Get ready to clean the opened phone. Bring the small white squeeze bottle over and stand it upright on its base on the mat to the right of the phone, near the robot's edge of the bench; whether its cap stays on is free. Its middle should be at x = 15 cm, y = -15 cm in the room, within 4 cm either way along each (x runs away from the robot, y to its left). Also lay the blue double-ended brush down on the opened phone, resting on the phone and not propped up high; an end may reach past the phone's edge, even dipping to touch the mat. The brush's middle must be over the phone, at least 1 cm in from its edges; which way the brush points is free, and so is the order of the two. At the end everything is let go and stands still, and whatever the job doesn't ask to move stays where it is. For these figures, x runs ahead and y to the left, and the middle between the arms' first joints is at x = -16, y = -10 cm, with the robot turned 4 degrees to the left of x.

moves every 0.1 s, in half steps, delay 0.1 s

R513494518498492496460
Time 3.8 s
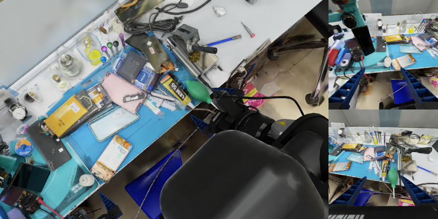C579 R524756305438561549562501578101e626682262 L441753232452558566581500558101e493687128

R525490534498484490460
R542478563501472484460
R554474577498464482464
R565474595499460475477
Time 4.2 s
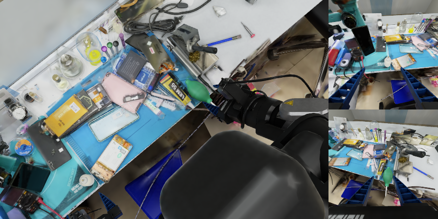C579 R532753315436568536548499588042e627665282 L441753232452558566581500558101e493687128

R569480602499458472491
R564488608499456472500
R564500611496456472500
R553510608496460472500
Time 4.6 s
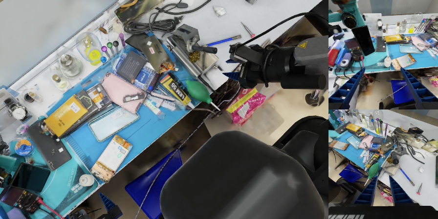C579 R542750333440578517523496597033e620642302 L441753232452558566581500558101e493687128

R530510574499476483500
R507494558504482496500
R508504548498482493500
R505508548500486492500e509546502
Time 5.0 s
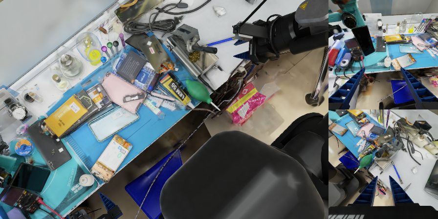C579 R549752345447585506505497600033e610638312 L441753232452558566581500558101e493687128

R506528573498474485500e498594511
R505546597496464480500
R487562597499474486500
R468574576501486496500
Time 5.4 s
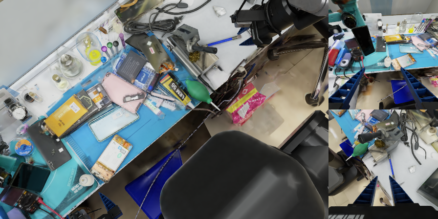C579 R554760359459591494486500599033e608656315 L441753232452558566581500558101e493687128

R465578541500494500500
R467576521
R472564507
R477554501
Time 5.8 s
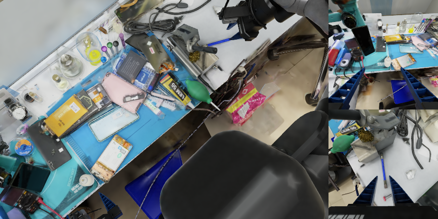C579 R548775367460591493482500598033e594675318 L441753232452558566581500558101e493687128

R486538501
R489526500
R494512500
R497504500
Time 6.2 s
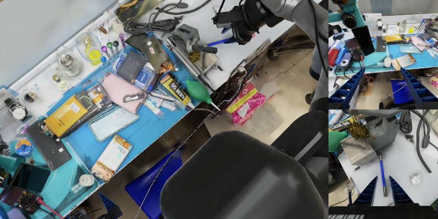C579 R546782367460591493482500598033e588681318 L441753232452558566581500558101e493687128

hold
hold
hold
hold
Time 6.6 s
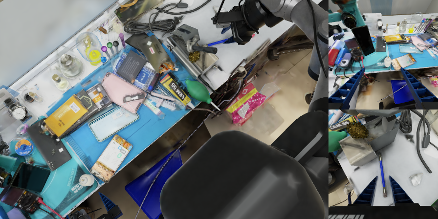C579 R546782367460591493482500598033e587682318 L441753232452558566581500558101e493687128

R499504499
R499506499
R499508499
R500508500
R500508500
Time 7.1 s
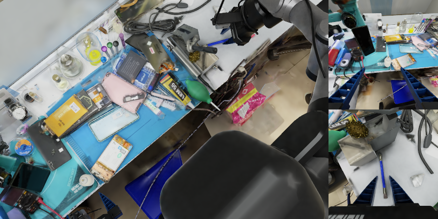C579 R546783367460591493482500598033e586682318 L441753232452558566581500558101e493687128

R500508500
R499508499
R499508499
R500508500
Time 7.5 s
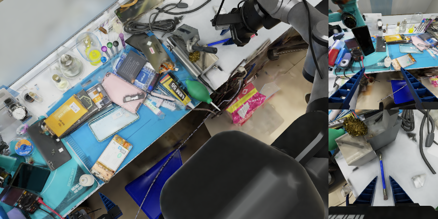C579 R546785367460591493482500598033e585684318 L441753232452558566581500558101e493687128

R500506500
R500506500
R500508500
R499510499
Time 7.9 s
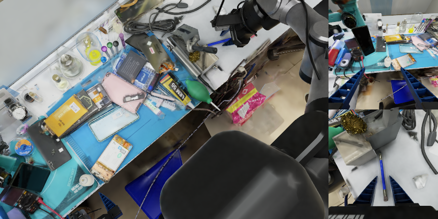C579 R546786367460591493481500598033e583685318 L441753232452558566581500558101e493687128

R497508500
R499506501
R499504501
R500504500
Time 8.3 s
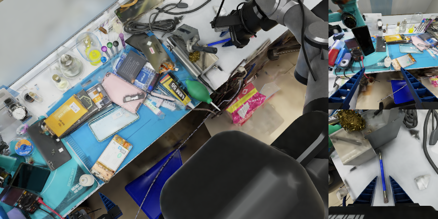C579 R546788367460591493481500598033e581686318 L441753232452558566581500558101e493687128

R500500500
hold
hold
R504502501
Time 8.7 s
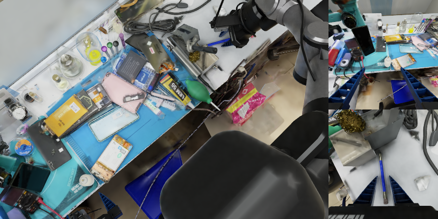C579 R545788366460591492481500598033e581686318 L441753232452558566581500558101e493687128

R504502501
hold
hold
hold
R500500497500500500467
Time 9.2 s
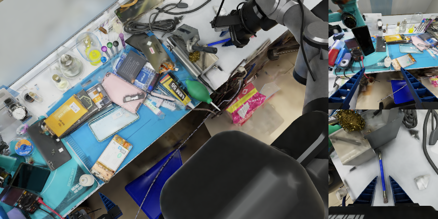C579 R546788367460591493482500598033e581686318 L441753232452558566581500558101e493687128

R500500497500500500467
R503500497500500500481
R506500500500500500495
R511476502500500500495
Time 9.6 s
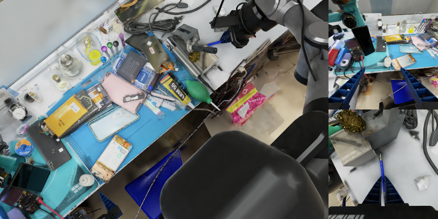C579 R545788366460591493481500598006e582685318 L441753232452558566581500558101e493687128

R517452505500500500495
R525418512
R526396513
R522380515
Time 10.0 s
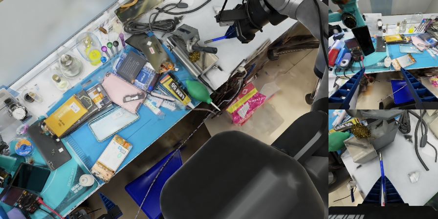C579 R549777368460591492482500598006e591677318 L441753232452558566581500558101e493687128

R513374512
R500372508
R492372503
R459392476
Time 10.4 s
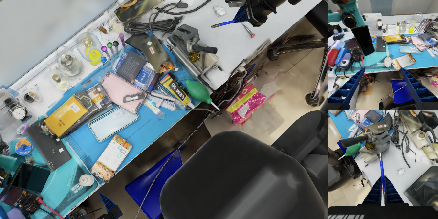C579 R550752370460591493482500598006e600661319 L441753232452558566581500558101e493687128

R433412452
R412452427500492500495
R406480419501490499495
R399494412500486500495
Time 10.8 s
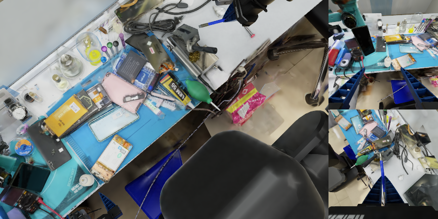C579 R537738360461592493481500598006e603649319 L441753232452558566581500558101e493687128

R396494412500484503495
R394500411500486503495
R396502409499486501495
R399510406499484501495
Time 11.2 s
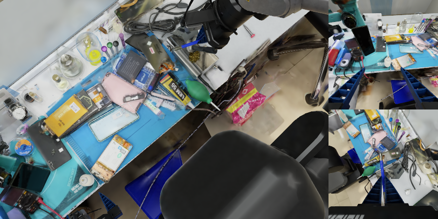C579 R518738344462592490474500597006e598653321 L441753232452558566581500558101e493687128

R401516406500484503495
R410526400499486501495
R414534399499486501495
R421542397499484501495
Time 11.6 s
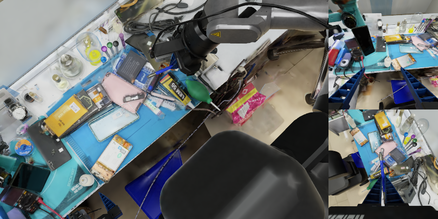C579 R499743326463592487466499594006e588664324 L441753232452558566581500558101e493687128

R426548397499484501495
R428552398499486501495
R428552398499486501495
R429552400497486500495
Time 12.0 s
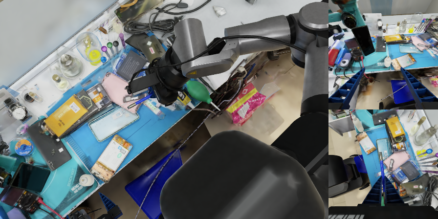C579 R484754307463592484457499590006e573677324 L441753232452558566581500558101e493687128

R431552398497488500495
R432552402499488501495
R434552404500488500495
R440552415499492499495
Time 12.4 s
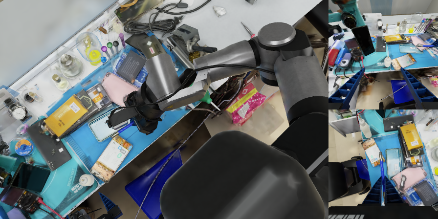C579 R469766286465592480449499586006e556690316 L441753232452558566581500558101e493687128

R447552421
R459552441
R467550448
R477546463
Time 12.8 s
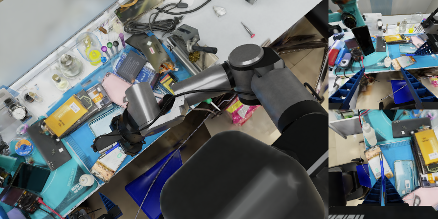C579 R460777274465592480448499585006e545697307 L441753232452558566581500558101e493687128

R486544468
R492534479
R496526483
R497514489
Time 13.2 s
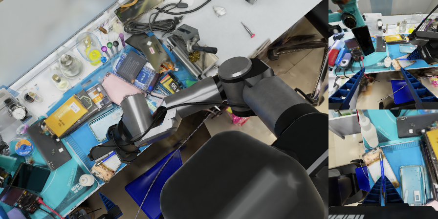C579 R457783270466592479448500585006e541700302 L441753232452558566581500558101e493687128

R500508492
R500502494
R501500496
R503500497
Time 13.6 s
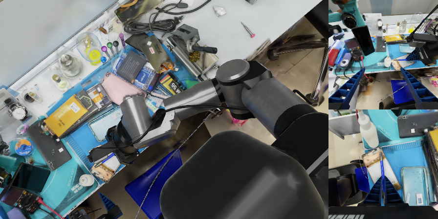C579 R457785269466592479448500585006e540700301 L441753232452558566581500558101e493687128

R503500497
R503500497
hold
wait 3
R500500500500500500527 L500500500500500500466
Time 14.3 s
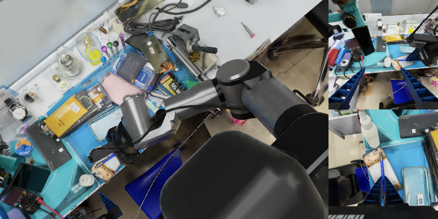C579 R457785269466591479448500585006e540700301 L441753232452558566581500558101e493687128

R500498500500500500527 L500500500500500500466
R501476501500500500520 L500500500500500500479
R503454503
R512424516
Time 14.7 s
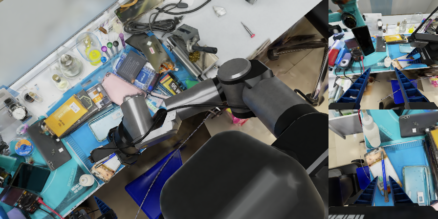C579 R458783269467592479448501585031e542700303 L441753232452558566581500558068e493687128

R525408529
R553422552
R575440563
R595468574
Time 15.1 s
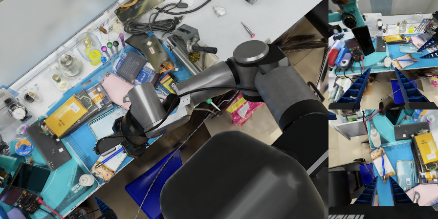C579 R467767275466591478447500585032e551694312 L441753232452558566581500558068e493687128

R596482572
R599490575
R599490575
R599490575
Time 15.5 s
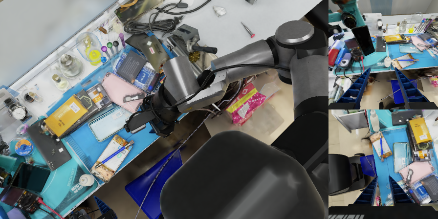C579 R489763292466591478447500585032e574684320 L441753232452558566581500558068e492687127

R598490574
R591492570 L499514507494510497500
R582492565 L498530514490522493500
R567494551 L495536520486530492500
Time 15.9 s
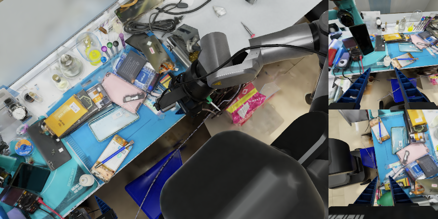C579 R505762303466591478447500585032e589674321 L441756232456560567584500555068e487687128

R557494544 L495538520484530494500
R542496534 L494534521486528495500
R531498528 L495532517488524495500
R513498515 L495516512493514499500
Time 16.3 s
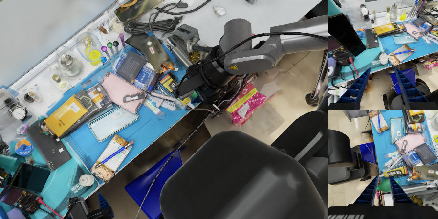C579 R516761311466591478447500585032e597666320 L441763236473569567593499538068e465685130

R503498508 L497504503497506500500
R497498503
R497498503
R497498503
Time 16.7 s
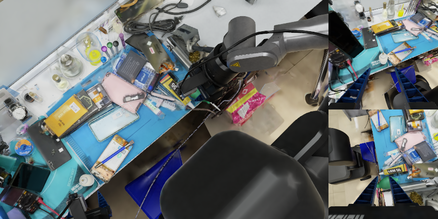C579 R517761312466592479448501585032e598664320 L440764237476571567594500533068e458684132

R497498503
hold
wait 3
L495514514
L490530529
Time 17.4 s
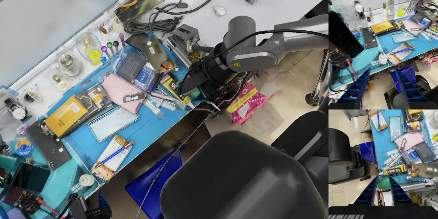C579 R517761312466592479448500585032e598664320 L440765237477571567594500533068e458685133

L485546546
L482554555
L484548553
L488538546
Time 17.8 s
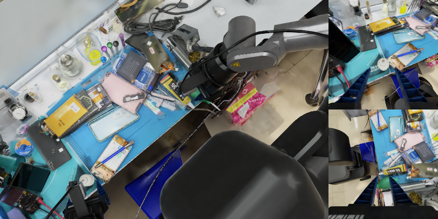C579 R517761312466592479448500585032e598664320 L437774245477571566594500533068e456694140

L493528531
L495520523
L498510511
L500502506
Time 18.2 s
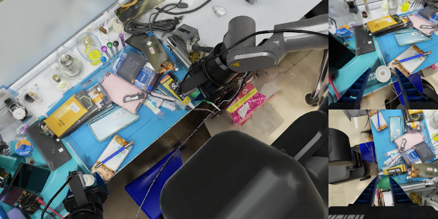C579 R517761312466592479448500585032e598664320 L435779251477571567594500533068e455699146

hold
hold
L501500501500500500460
L501500501500500500460
